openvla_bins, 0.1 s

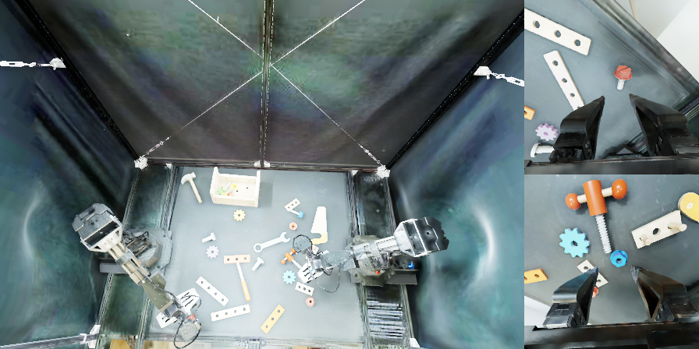R 193 393 1145, -13 45 88, 82 -45 35, 52. L -283 502 1062, 8 52 85, -78 56 -27, 37. Camera 1246, 2 -44 -90

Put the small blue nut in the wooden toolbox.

128 129 130 128 127 126 221 128 128 128 128 128 128 155
